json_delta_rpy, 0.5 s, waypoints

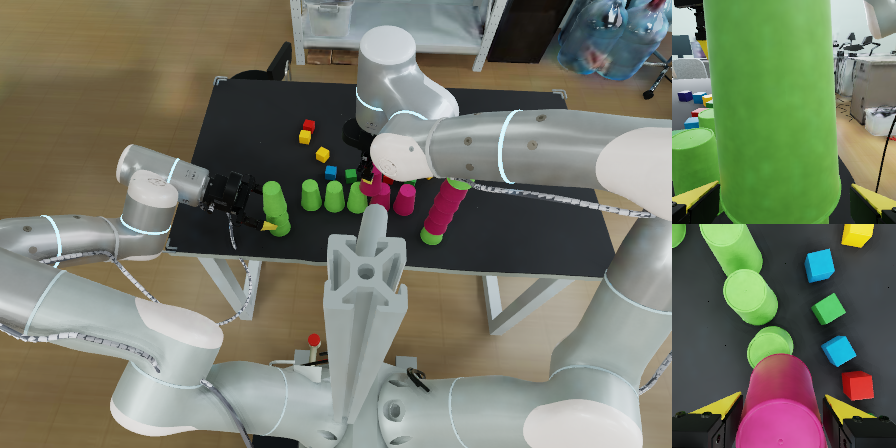R 542 -2 150, 1 7 -100, 94 -33 -1, 47. L 452 243 81, -9 -94 -34, -100 9 1, 84. Camera -90 49 962, 50 3 -86, 6 -100 0

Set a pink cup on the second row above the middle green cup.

{"right": {"position": {"x": -0.6, "y": 0.6, "z": 10.7}, "rotation": {"roll": -0.8, "pitch": 0.1, "yaw": 0.1}, "grip": 0.76}, "left": {"position": {"x": 0.7, "y": -0.1, "z": 0.0}, "rotation": {"roll": 0.0, "pitch": -0.5, "yaw": 0.0}, "grip": 0.56}}
